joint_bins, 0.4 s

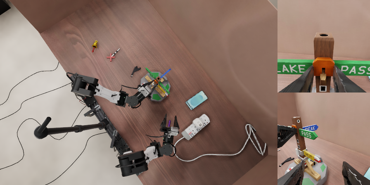R joints -20 90 24 75 -67 12, 350 -210 219, 68 73 5, 73 -68 -8, 50. L joints -52 103 50 50 -58 -2, 390 1 228, 99 12 -2, 12 -99 0, 27. Camera 181 -132 1406, 8 12 -99, 81 -58 0

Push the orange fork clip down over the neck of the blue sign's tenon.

128 128 128 128 128 128 131 128 131 126 133 128 129 44
